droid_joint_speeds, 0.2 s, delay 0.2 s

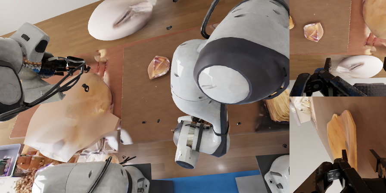R joints 39 45 23 -139 -103 99 105, 346 -54 46, 85 -31 -42, -25 45 -86, 41. L joints -1 -63 10 -161 7 126 2, 348 356 483, 47 -1 -88, 1 100 0, 87. Camera -3 -2 856, 46 25 -85, -3 -95 -30

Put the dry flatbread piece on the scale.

[0.01, 0.00, -0.01, 0.00, 0.00, 0.00, 0.00, 1.00, 0.00, 0.00, 0.00, 0.00, 0.00, 0.00, 0.00, 0.01]
